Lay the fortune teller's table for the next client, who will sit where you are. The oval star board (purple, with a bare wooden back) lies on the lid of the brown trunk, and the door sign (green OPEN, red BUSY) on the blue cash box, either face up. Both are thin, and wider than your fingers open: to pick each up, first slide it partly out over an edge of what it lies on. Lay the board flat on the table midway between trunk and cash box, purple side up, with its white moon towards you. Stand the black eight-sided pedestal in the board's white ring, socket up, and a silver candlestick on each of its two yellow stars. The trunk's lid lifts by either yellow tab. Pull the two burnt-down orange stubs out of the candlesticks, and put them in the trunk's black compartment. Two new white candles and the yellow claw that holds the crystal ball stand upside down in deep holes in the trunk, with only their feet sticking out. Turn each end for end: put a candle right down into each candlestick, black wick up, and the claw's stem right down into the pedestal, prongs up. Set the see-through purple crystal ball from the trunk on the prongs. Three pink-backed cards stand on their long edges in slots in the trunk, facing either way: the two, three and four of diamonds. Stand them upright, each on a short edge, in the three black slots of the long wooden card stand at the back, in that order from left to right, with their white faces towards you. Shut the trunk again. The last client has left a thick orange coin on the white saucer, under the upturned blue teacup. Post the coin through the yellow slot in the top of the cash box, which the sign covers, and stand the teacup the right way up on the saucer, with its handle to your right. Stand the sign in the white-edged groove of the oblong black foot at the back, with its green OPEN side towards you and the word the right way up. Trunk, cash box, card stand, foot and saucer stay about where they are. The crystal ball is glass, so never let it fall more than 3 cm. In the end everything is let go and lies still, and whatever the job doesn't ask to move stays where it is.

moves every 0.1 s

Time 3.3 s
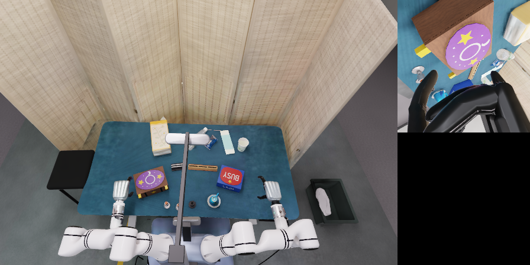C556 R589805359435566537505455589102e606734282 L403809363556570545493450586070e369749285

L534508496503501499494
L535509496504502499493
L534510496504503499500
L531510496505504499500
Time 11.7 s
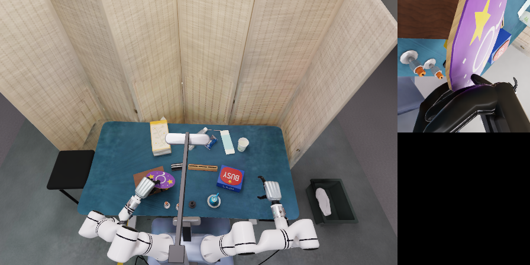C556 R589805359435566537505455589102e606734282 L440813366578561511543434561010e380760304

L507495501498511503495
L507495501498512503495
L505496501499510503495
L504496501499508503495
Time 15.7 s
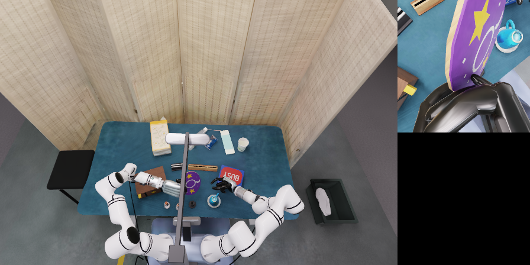C556 R520808363403477505490557581039e595724315 L479800360536590524576487436010e404730338

R486498501496499504500 L511497498503507501495
R489499501497499503500 L509497499501506501495
R491499500498499503500 L508498500501505501495
R494500500 L506499500501503500495
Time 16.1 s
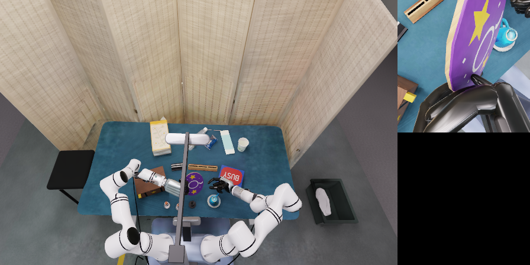C556 R516808363404472505487560579039e594725317 L482799360536590523571490430010e408730340

R494499500 L505499499501503500495
R493498501499500501500 L506498499501504501495
R491497500 L507497499501504501495
R494498499 L505498500
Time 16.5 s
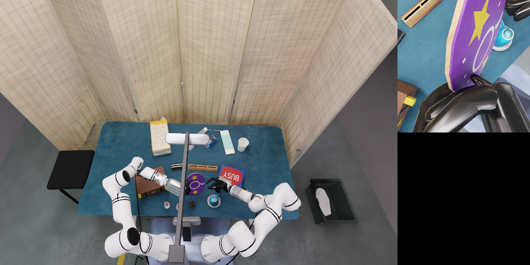C556 R514807364404472505486561578039e593725317 L484798359536590523567491426010e410730341

R497499500 L502500500
hold
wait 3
R497499499
R494498498
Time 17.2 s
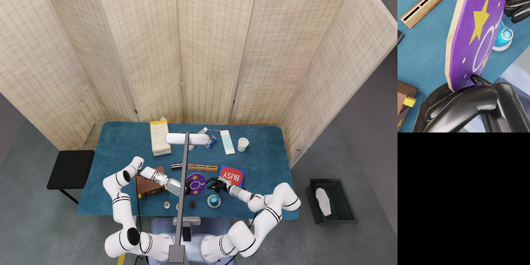C556 R513807363404472505486561578039e593725318 L484798359537590523567491426010e411730341

R489495497
R487494498
R491495499
R493496500
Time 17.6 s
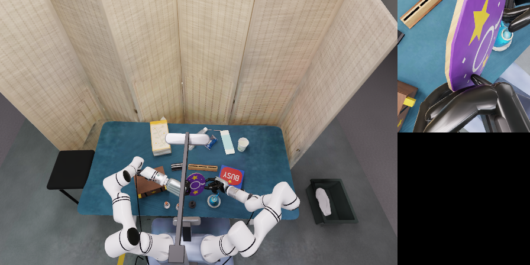C556 R509805362404472505486561578039e592724319 L484798359537590523567491426010e411730341

R493496499
R493496499
R494497500
R495498500
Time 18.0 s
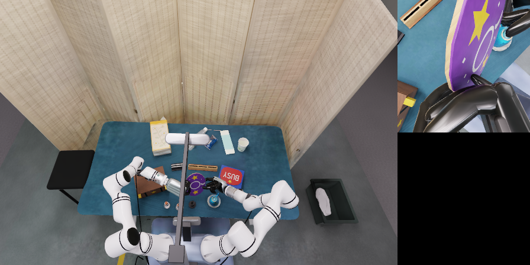C556 R506804362404472505486561578039e591724320 L484798359537590523567491426010e411730341

R495498499
R494498499
R496498499499500500465
R499499500499500500465
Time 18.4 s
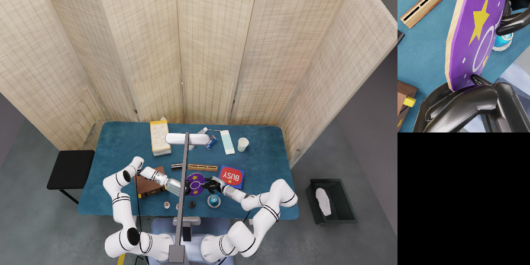C556 R504803362404471505486561578008e590723321 L484798359537590522567491426010e411730341

R501500500500500500493
hold
hold
hold
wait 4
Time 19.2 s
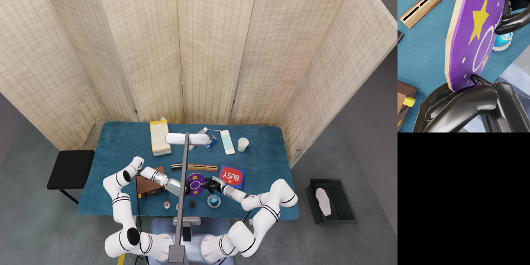C556 R504803362404471505486561578006e590723321 L484798359537590522567491426010e411731341

L500500500500501500534
L500500500500501500534
L500500500500500500522
L501500498500500500506
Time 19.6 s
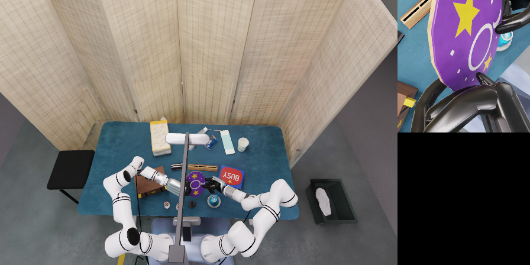C556 R504803362404471505486561578005e590723321 L484798359537590522567491426032e411731341

hold
hold
hold
L494499499
L488499497
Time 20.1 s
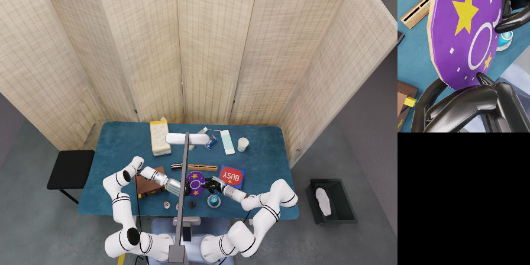C556 R504803362404471505486561578005e590723321 L483798359537590523567492426032e410730340

L477499495498499500500
L470500494497497501500
R500501500502499498500 L472500496494493503500
R499502501504497497500 L477500498491490505500
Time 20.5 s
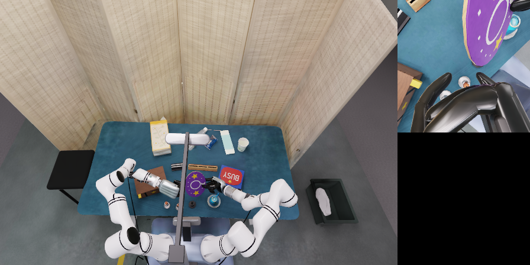C556 R505803362404473504486560579005e589723321 L474798357533592519571489430032e404727338

R497501502507494494500 L482501501489487506500
R496502502511491490500 L484501503489485506500
R497502504512491489500 L486501503488484506500
R497503504512491489500 L485501503488484505500
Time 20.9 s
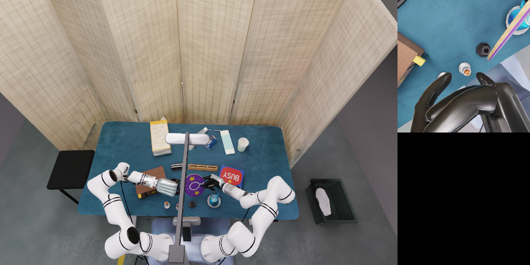C556 R503805363401487489484549585005e586721324 L468798357523597508584485449032e399720335

R496503504513490489500 L485502502488484504500
R496502505513490489500 L485502502488484504500
R497503505513490489500 L486502502488484504500
R497503504513490490500 L486501503488483504500
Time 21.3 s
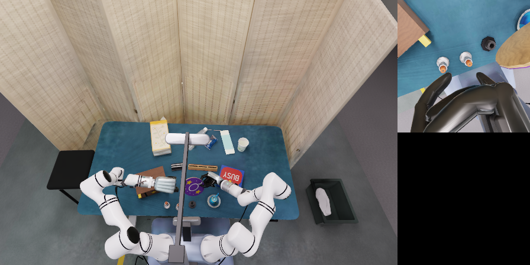C556 R502807364404506473477536591005e582718328 L462798358517598496594482472032e395714332

R496503504513489490500 L485502502488483503500
R496503504512489489500 L485501502489483502500
R496503504512489489500 L485502502489483502500
R496503504512489490500 L486502502488483501500
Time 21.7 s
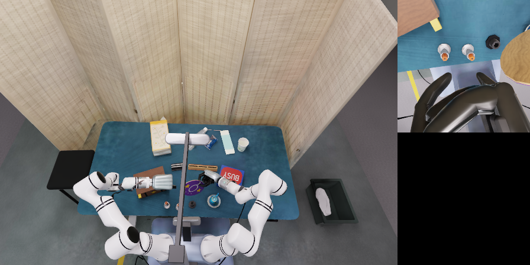C556 R501809365412527461467524591005e577716331 L457798359518597484598482498032e392710329

R496503505513488490500 L485502501488483500500
R496503504512488490500 L485502501489483500500
R496503503512487490500 L485502501489482500500
R496503503512487490500 L486502501489482499500
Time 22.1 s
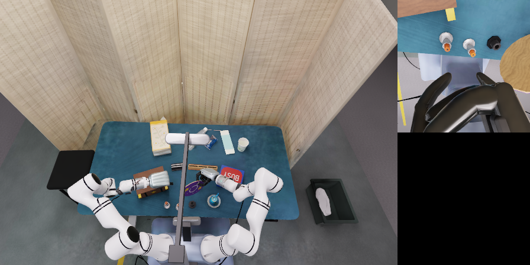C556 R500810367425546453454514588005e573714333 L452799360524594474595482524032e389706325

R496504504512487490500 L486502501489482498500
R495504504512487490500 L485502501490482498500
R495503503512487490500 L485502501490482498500
R495503503511487490500 L486502501490482497500
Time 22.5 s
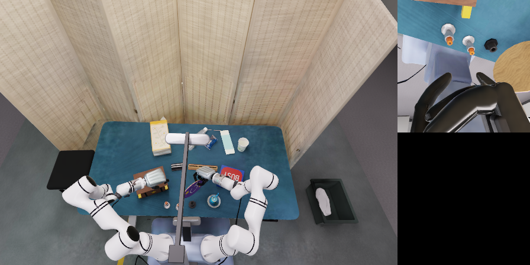C556 R498812368442565450440507580005e568712335 L446799361535588468585484550032e386705321

R496503503511486490500 L486501501491482496500
R496504503511486490500 L487501501491482496500
R496504502511486491500 L487502501491482495500
R496504503511485491500 L487502500491483495500
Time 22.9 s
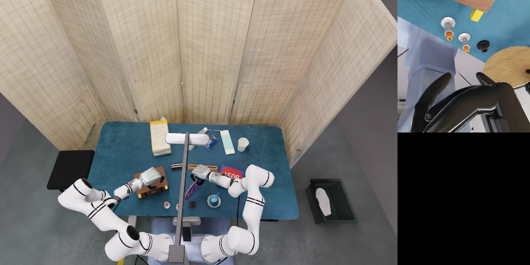C556 R497814369461579452426504567005e563711336 L441800362548582468569487571032e384704318

R496504503511485490500 L486502500492483494500
R496504503511485490500 L487501501492482494500
R496504502510485491500 L487501500493482494500
R497505503510485491500 L489501500494484494500
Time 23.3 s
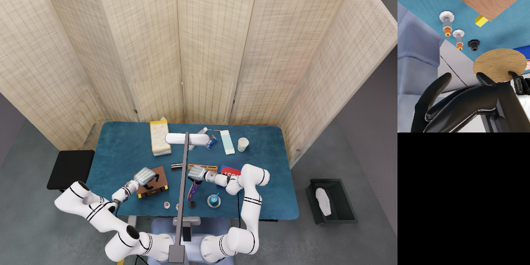C556 R496815371482590460414506551005e559710337 L436800363562574474549489587033e381705316

R496505502510485491500 L491501500495488495500
R496504502510484491500 L494501500496492496500
R496504503510484491500 L498500499498496498500
R497504504511484491500
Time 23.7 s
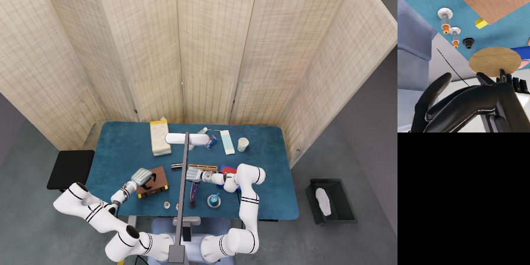C556 R494817372501596472406511532005e554709338 L434800363568570478540491591033e380705315

R497505502510484491500
R497505502509484492500
R496504503509483492500
R497504503510483492500
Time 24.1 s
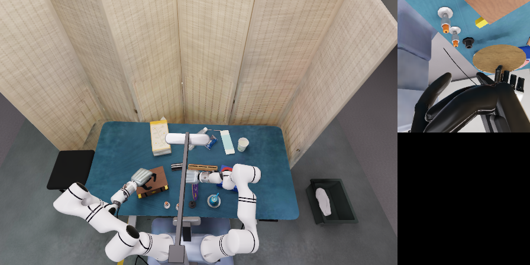C556 R493819373517598487402519512005e550709339 L434800363568570478539491591033e380705315

R496504503510483492500
R497505502509484492500
R496504503509483492500
R497505503509483492500
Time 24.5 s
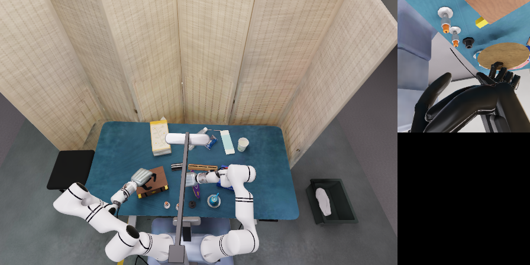C556 R492821374529596505405529493005e545709339 L434800363568570478539491591033e380705315

R498502502505489495500
R499501500502496498500
hold
hold
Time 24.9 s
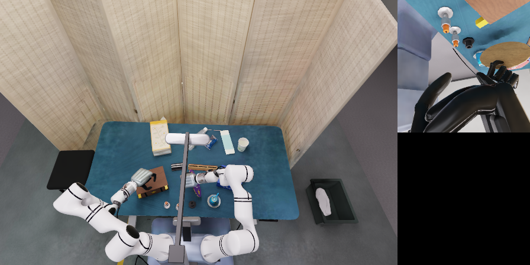C556 R492821375531594511406533488005e543709339 L434800363568570478539491591033e380705315

hold
hold
R498501500503493497500
R497503502506486494500
R496504504508482493500
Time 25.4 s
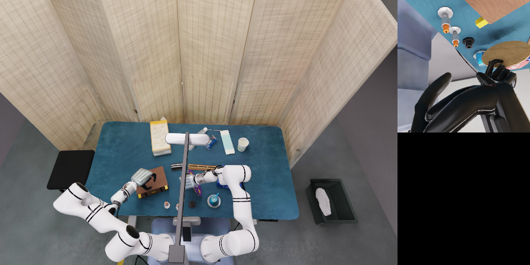C556 R491822375534592520410538478005e540709339 L434800363568570478539491591033e380705315

R496504504508482493500
R497505503508482493500
R497504503508482493500
R497504503508482493500
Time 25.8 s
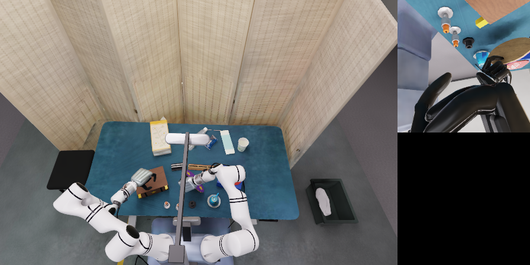C556 R490824377535585538422550462005e534711339 L434800363568570478539491591033e380705315

R496504503508482493500
R497505503507481494500
R497504503507481494500
R497505503507482494500
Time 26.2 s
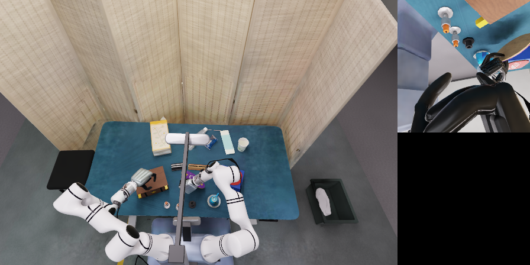C556 R488826378530577556438560450005e529713339 L434800363568570478539491591033e380705315

R496505503506482494500
R498507503505486495500
R499508501503491497500
R500508500502494498500
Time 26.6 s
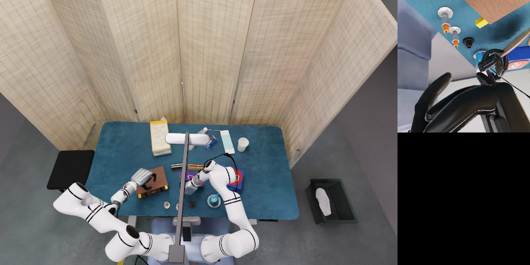C556 R487828379524572565451566444005e526715339 L434800363568570478539491591033e380705315

R500505502502495498500
R501506501501497499500
R500507501
R500507500
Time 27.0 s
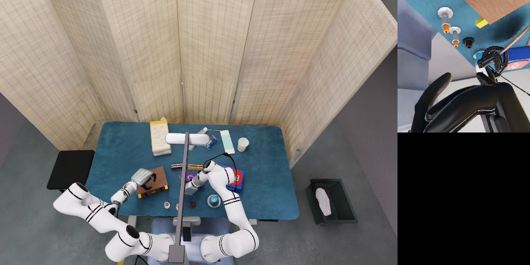C556 R487831379522571566454568443005e526718339 L434800363568570478539491591033e380705315

R500503501
R500501501
hold
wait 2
R499500501501498498500
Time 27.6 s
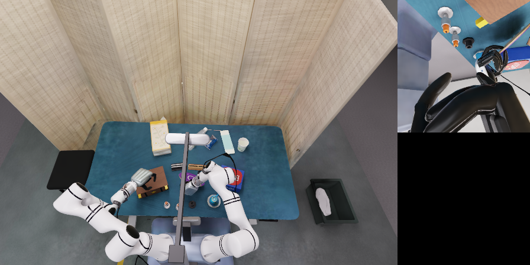C556 R487832379522571567454568443005e525718339 L434800363568570478539491591033e380705315

R499501501501496496500
R500503500502493492500
R501505500502491490500
R500506500502492492500
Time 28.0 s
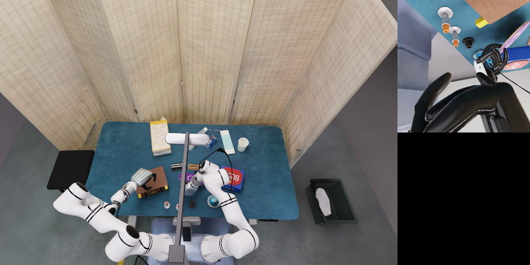C556 R487833379523567570466573441005e520719338 L434800363568570478539491591033e380705315

R500507500502494494500
R501506499501498497500
R501504500
R501500502500500499514
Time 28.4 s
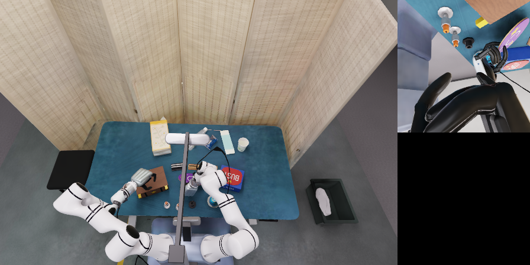C556 R487835379523565572471575441005e517721337 L434800363568570478539491591033e380705315

R501498500499500500513
R501496501500500500517
R502495501500500500511
R501501499499500500507
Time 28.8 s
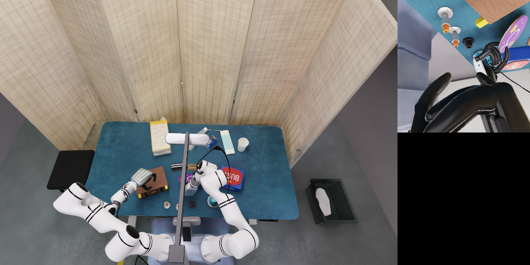C556 R487834379523566572471575440015e517721337 L434800363568570478539491591033e380705315

R500506497498500501500
R499513494495500502500
R498517493493500502500
R499519493492500502506
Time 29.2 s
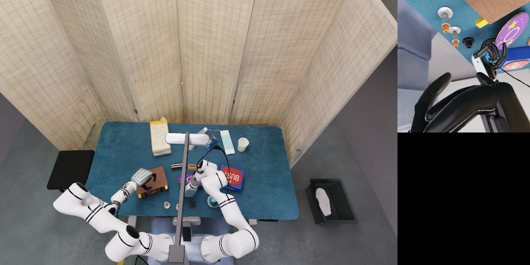C556 R486839378521571567469570435015e519727338 L434800363568570478539491591033e380705315

R501520493492500502506
R502518493493500502507
R501516492494499502506
R499510489497500501500
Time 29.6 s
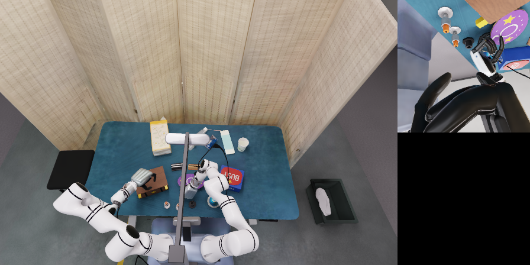C556 R486845375519577561467563430020e522737339 L434800363568570478539491591033e380705315

R497505486
R494496487
R493492491
R496480494
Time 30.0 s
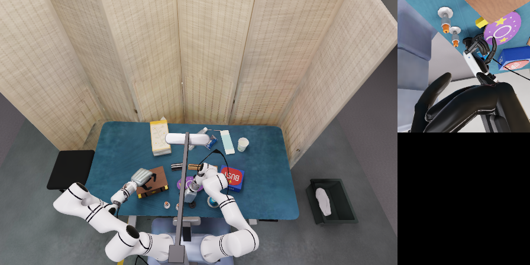C556 R485844369519578560467562429020e520732339 L434800363568570478539491591033e380705315

R497469497
R497469501
R497476500
R499487499
